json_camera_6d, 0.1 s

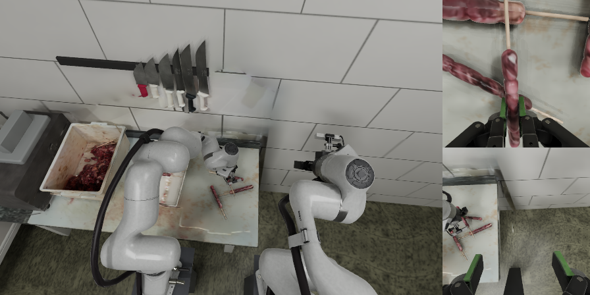R 340 68 902, 3 2 100, 100 9 -4, 91. L 27 160 1447, -6 45 89, -93 31 -22, 17. Camera 1356, 2 -52 -85
{"right": {"position": [0.340, 0.068, 0.902], "rotation": [0.090, -0.996, 0.012, 0.995, 0.090, -0.035], "gripper": 0.091}, "left": {"position": [0.027, 0.160, 1.447], "rotation": [0.371, 0.840, -0.397, -0.926, 0.306, -0.220], "gripper": 0.017}}

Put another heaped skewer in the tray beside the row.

{"right": {"position": [0.340, 0.068, 0.902], "rotation": [0.090, -0.996, 0.012, 0.995, 0.090, -0.035], "gripper": 0.091}, "left": {"position": [0.028, 0.147, 1.424], "rotation": [0.373, 0.839, -0.397, -0.926, 0.311, -0.212], "gripper": 0.000}}
